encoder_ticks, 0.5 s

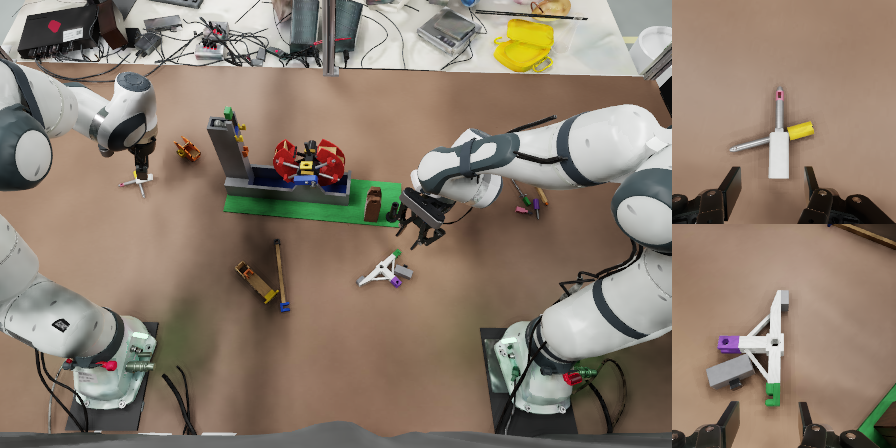R joints 16 7 20 -148 46 140 -138, 277 -217 73, -34 36 -87, 73 69 0, 50. L joints -24 13 19 -136 24 143 -126, 488 549 78, -3 31 -95, 98 19 3, 56. Camera -186 -5 1092, 45 -1 -90, 1 -100 2
2233,2122,2280,368,2570,3644,479,50,1780,2194,2264,498,2316,3671,616,56

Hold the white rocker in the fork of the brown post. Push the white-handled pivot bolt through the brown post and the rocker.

2238,2174,2298,372,2598,3695,458,49,1798,2253,2267,499,2316,3740,619,56
